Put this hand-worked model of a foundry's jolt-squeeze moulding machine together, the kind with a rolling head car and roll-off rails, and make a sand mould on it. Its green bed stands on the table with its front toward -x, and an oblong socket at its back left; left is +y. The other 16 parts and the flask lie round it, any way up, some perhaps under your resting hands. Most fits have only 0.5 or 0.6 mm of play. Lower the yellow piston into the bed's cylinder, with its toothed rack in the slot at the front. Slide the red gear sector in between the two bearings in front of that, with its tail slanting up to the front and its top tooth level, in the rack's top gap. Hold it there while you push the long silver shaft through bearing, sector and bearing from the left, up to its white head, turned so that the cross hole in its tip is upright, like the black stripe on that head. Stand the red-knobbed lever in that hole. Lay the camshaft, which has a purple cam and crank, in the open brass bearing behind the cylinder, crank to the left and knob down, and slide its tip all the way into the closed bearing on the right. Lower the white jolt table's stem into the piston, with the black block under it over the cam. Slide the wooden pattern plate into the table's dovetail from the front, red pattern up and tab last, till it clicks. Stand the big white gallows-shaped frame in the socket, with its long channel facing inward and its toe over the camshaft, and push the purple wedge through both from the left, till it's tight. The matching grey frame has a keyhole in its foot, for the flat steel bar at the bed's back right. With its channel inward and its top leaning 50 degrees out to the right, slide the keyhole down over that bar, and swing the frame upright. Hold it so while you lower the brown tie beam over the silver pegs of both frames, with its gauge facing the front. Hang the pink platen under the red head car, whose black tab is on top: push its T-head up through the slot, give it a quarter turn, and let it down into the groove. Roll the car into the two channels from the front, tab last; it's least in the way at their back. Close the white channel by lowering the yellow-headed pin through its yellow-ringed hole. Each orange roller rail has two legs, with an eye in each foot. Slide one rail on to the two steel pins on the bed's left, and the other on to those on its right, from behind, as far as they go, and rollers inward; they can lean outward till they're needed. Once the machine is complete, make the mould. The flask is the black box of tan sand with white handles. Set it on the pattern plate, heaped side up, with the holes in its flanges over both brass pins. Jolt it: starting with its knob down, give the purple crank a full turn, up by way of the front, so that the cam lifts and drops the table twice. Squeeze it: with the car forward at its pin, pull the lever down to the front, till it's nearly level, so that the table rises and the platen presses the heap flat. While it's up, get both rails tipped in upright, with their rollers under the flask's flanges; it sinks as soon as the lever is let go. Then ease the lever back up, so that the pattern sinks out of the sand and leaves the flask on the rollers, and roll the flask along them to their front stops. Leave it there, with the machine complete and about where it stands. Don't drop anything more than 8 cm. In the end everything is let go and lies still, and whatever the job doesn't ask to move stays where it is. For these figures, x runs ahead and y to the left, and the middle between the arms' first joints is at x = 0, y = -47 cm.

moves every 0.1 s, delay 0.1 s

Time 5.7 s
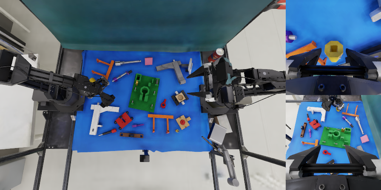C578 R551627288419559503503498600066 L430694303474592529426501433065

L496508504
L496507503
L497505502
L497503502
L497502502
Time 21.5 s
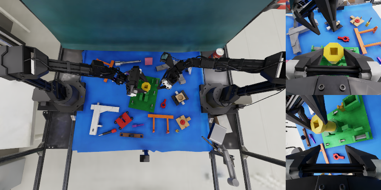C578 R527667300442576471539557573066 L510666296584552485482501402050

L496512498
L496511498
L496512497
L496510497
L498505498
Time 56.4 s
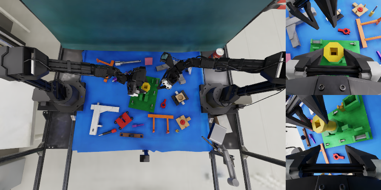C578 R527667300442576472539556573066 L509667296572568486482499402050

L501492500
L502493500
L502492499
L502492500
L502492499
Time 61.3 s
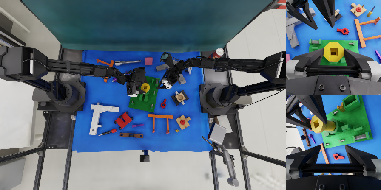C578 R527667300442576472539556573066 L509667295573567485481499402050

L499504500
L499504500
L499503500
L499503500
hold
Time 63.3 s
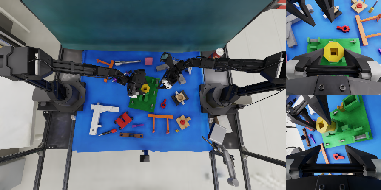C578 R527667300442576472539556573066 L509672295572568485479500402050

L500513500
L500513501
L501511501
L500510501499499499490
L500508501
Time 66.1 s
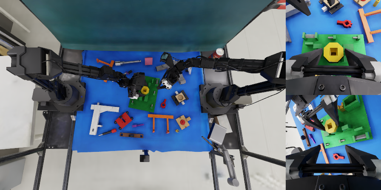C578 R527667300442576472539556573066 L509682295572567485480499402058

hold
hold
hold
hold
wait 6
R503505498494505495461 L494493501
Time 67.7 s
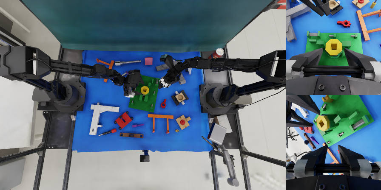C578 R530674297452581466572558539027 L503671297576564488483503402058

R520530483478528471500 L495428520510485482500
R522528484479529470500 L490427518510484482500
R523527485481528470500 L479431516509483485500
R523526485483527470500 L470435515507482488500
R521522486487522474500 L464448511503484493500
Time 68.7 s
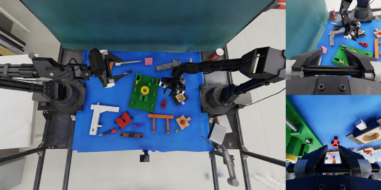C578 R542689290480586454593502463027 L480628308585543529524518405058

R507504495498500496500 L444501460486509510500
R505503496 L454504458487512509500
R504502496 L463506460488513507500
R504502497 L475505469491512505500
R504502496 L483505476494510504500
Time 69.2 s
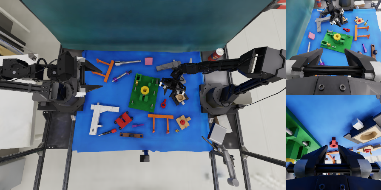C578 R544690289482586453592498461027 L456626291583556506506503400058

R504502497 L493504487497505503500
R503501498 L499504494499502502500
R502501499 L502505498
L502504499
L503503499
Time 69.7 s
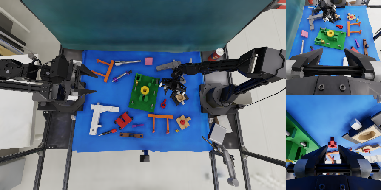C578 R544691288483586452592496461027 L454626288582557502501500400058

L503503500
L503503500
L502503500
hold
hold
hold
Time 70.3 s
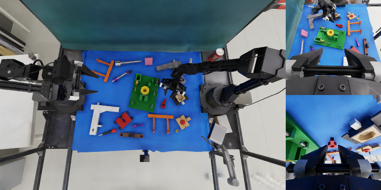C578 R544691288483586452592496462027 L454627288581558501501501400058

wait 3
R498507496
R496513493501501501500
R496514492
R497512493
R496510494
R496509495
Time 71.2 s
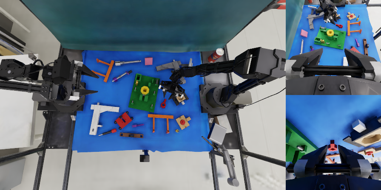C578 R543696285483586453592497460027 L454627288581558501501500400058

R498508495
R498507496
R498508496500500501500
R498506497
R499505497
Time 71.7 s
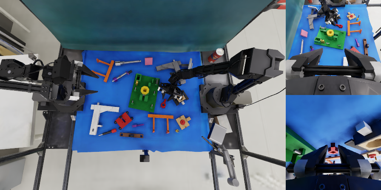C578 R542699284482586453592497460027 L454627288581558501501500400058

R499504498
R499502498
hold
hold
hold
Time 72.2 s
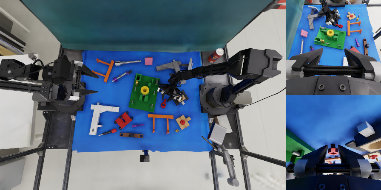C578 R542700283482586453591497460027 L454627288581558501501501400058

R500501500501500501473
R501501500500500501473
R500500500500500501487
R501500500500500500489
R500500501500500500489
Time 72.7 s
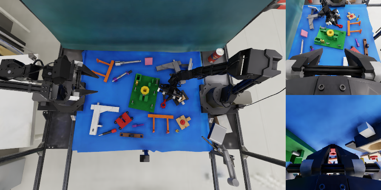C578 R542700283481586453592498460011 L454627288581558501501501400058

R500500501500500500490
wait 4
R500489500
R499477501
R485460500503495509490
R471448499507490518490
R455444494512483529490
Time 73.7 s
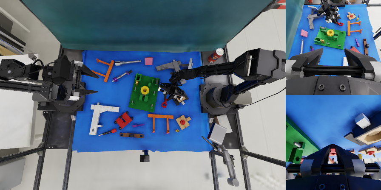C578 R539690283478586454593505464011 L454627288581558501501501400058

R444445490516478536490
R438457486522475539490
R436467484526475539490
R439477483531476537490
R441483483534478535490
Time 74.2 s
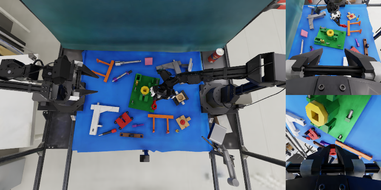C578 R518677279451581467584554508011 L454627288581558501501501400058

R448490485539480530490
R453492485541481527490
R461495485545482522490
R467496486547484519490
R475496488548487514490
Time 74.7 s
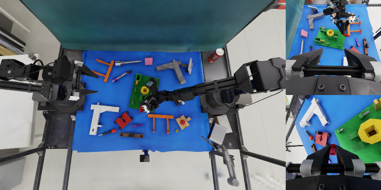C578 R500676273428569493545554571011 L454627288581558501501501400058

R482497488549489510490
R490497491549491506490
R496496490549492504490
R503493490549493501490
R507492490549494498490
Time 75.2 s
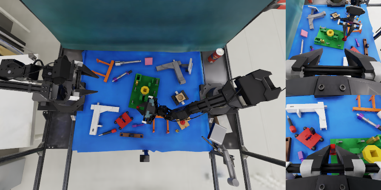C578 R496679268421553530522478595011 L454627288581558501501501400058

R511492490545497496490
R513491491541499495490
R507498495526500498490
R500505499513500501490
R495506502505500502490
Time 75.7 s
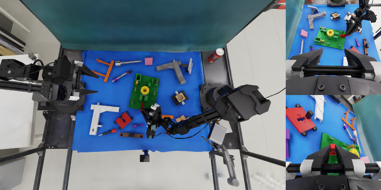C578 R502681266423539551512430571012 L454627288581558501501501400058

R493504503501500503490
R493498502499501504490
R494495502499501504490
R495493500499501504490
R495492500499501504490
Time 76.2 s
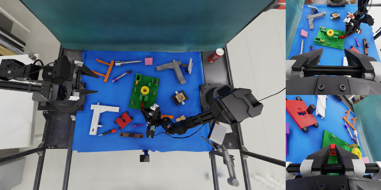C578 R502685266423538551511429569012 L454627288581558501501501400058

R495492500498501503490
R495491500498501504490
R496492499499501503490
R497494499
R498496500
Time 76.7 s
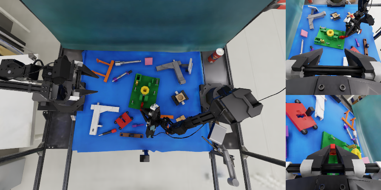C578 R501684266423537552513429570012 L454627288581558501501501400058

R499497500
R500498499
R500498501
R500498500
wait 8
R501499503
R502500505500501501490
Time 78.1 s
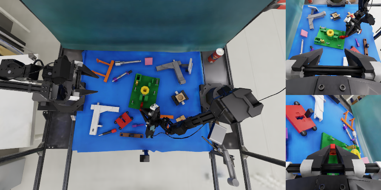C578 R500683266423536552514430570012 L454627288581558501501501400058

R502501507
R504503509
R504503509
R504502508
R504503507
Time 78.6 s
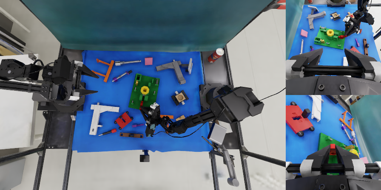C578 R500682269422535553516430569012 L454627288581558501501501400058

R505504507
R504504505
R504504504
R504505504
R503504504
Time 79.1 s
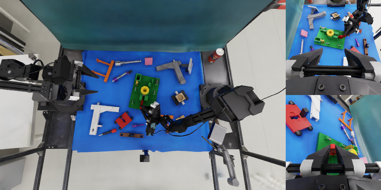C578 R500681269422535552515430570012 L454627288581558501501501400058

R503504504
R503504503
R503504504
R503504503
R501502502
hold
R500500498
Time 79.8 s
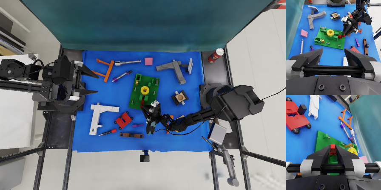C578 R501682271423535553516430570012 L454627288581558501501501400058

R500500498
R500501498
R500500498
hold
R500500498
hold
R500501499
R501501499
hold
R501501500
R502501502
R502501503
R501500503
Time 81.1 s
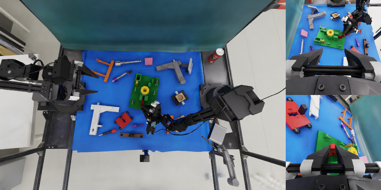C578 R502683271423536553515430570012 L454627288581558501501501400058

R500500505
R500500506
R501499508
R500499507
R500498507
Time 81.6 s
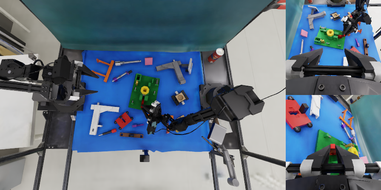C578 R502683271422536552514429569012 L454627288581558501501501400058

R500498507
R500498506
R500498506
R500498506
R499498505
R500500506
R500499505
R500499505
R500499505
R500499505
R500499504
R500500505
R500500504
R500500504
R499500503
R500501504
R500500503
R500500503
R500500503
R499500503
R500500503
R500500502
R499500503
R499500503
R498499503
R498500504
R498499504
R497499503
R498500504
R497500506
R497500506
R498500504
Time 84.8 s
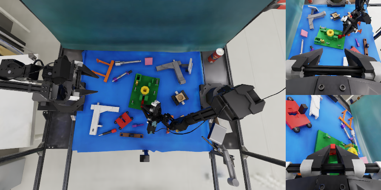C578 R502683273423536553515430570012 L454627288581558501501501400058

R499499490
R498499489500497500490
R499500490500497500490
R499499490
R499499490500497500490
R499500491500497500490
R499499492
R499500492
R499500492
R499499492
R499499493
R499499492
R499500493
R499500493
R499499492
R499500492
R499500493
R498499491
R499499492
R499500493
R500500497500496501490
R502499500501496501490
R503499505501496502490
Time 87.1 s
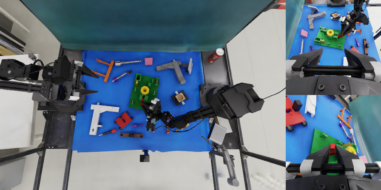C578 R502683275423535552515429569012 L454627288581558501501501400058

R503499508
R503499512
R504499515
R503499517500503500490
R504500518499504500490
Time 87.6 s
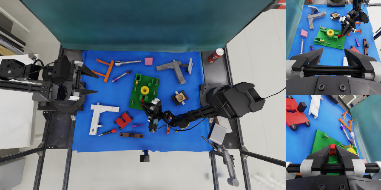C578 R502683274419534548511429569012 L454627288581558501501501400058

R504500518499504500490
R503500516499504500490
R503500514499504500490
R503500514499505500490
R503500514499505500490
R503501514500504500490
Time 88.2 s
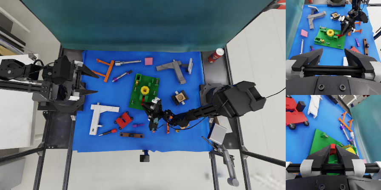C578 R502682275419534548511429569012 L454627288581558501501501400058

R502500511500503500490
R502501506
hold
hold
hold
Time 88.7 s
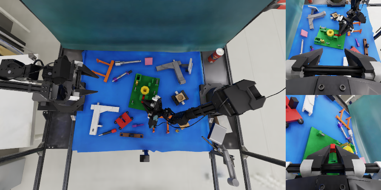C578 R503682278421534550514429569012 L454627288581558501501501400058

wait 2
L506502512502495499491
L512504525505491499490
L519509543508485499495
L522510557511481498500
L522513567513481498500
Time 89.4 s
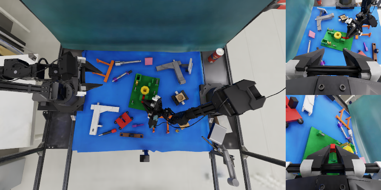C578 R503682278421534550514429569012 L460628297582556515514507401048

L521515571515482499500
L517519573515484500500
L514524570515488501500
L509532566513493502500
L506540562510497504500
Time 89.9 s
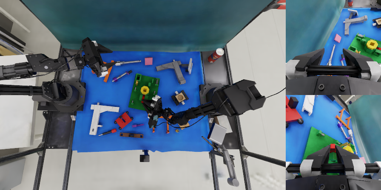C578 R503682278420534550514429569012 L469637328575548546537526411048

L500549552505501506500
L495557543500504507500
L489559530494506507500
L488542515493505505500
L484547509491507507500
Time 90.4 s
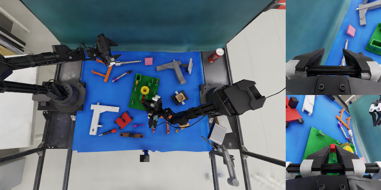C578 R503682278420534550514429569012 L469658349571553546534531411048

L477557502486509508500
L469565498480508509500
L467556492479506508500
L471545486481506506500
L478530486486505504500
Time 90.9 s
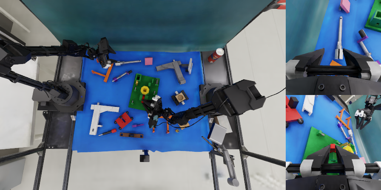C578 R503682278420534550514429569012 L460683350568570522520511403048

L483520488489503502500
L489510492494501501500
L494503495
L496499498
L497499499
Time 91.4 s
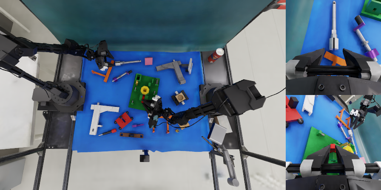C578 R503682278420534550514429569012 L455691347567574510515500401048

L497499498
L497499499
L498498500
L498497501
L499497501
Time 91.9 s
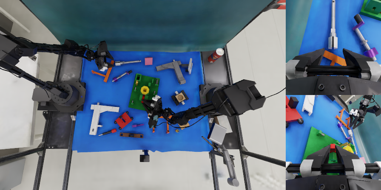C578 R503682278420534550514429569012 L455691346566574510515499401048

L500498501
hold
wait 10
L506506501
L510511502
L511512502
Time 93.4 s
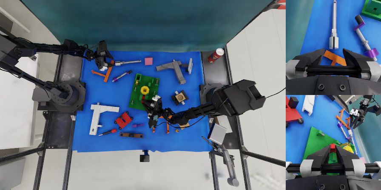C578 R503682278420534550514429569012 L455691347566574511517500401048

L512511502
L512510503
L511509503
L510507502
L509507501
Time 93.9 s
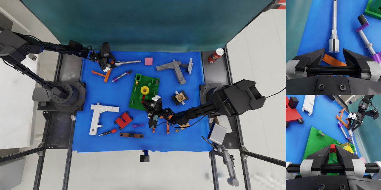C578 R503682278420534550514429569012 L458696347566574511517499401048

L510507501
L508505501
L507504501
L506504501
L506503501
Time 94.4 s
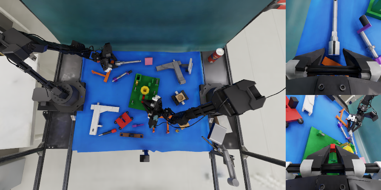C578 R503682278420534550514429569012 L460698348566574511517499402048

L505502500
L504501500
L504500500
L504501500
L504501500
L503501500
L502500500
